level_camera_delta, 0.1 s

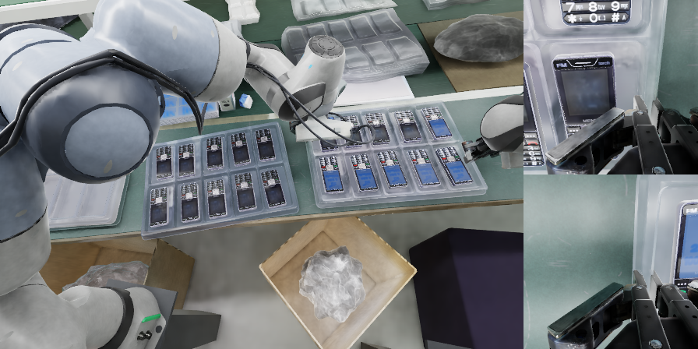R 528 672 384, 0 100 8, -100 0 -5, 10. L 91 676 485, -1 100 9, -100 -1 -5, 10. Camera 705, -8 88 47, 100 9 0

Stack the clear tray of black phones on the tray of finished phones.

R497459498501500500491 L496456496499500499490
